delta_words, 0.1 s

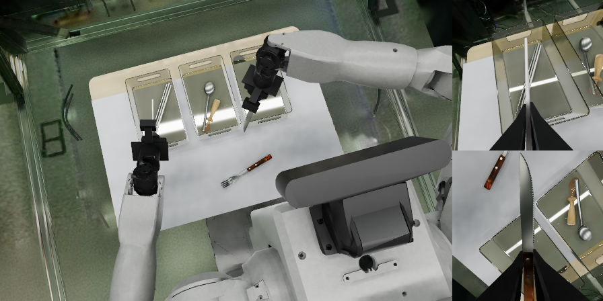R 91 948 351, -9 98 -20, -91 0 42, 14. L -230 988 243, -10 67 74, 99 12 2, 5. Camera 1124, 0 98 19, 100 0 0

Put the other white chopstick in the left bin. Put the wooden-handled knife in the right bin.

R right 6 down 5 away 30 tipaway 1 ccw 3 close 14 L left 6 up 18 away 36 tipnear 1 cw 4 tipleft 3 close 5
